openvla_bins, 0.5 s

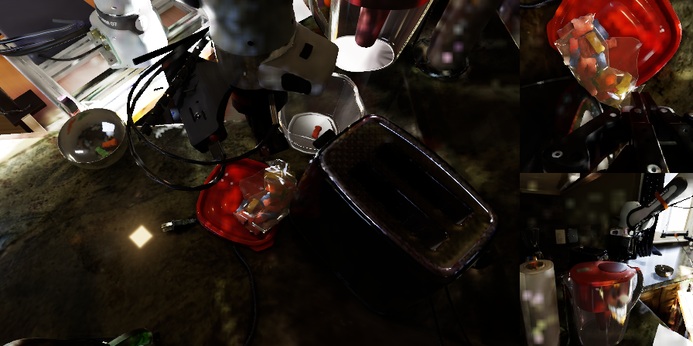R 7 -41 526, 5 51 86, -38 -79 48, 6. Camera 568, 0 -46 -89

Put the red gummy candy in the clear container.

141 84 136 129 126 129 1
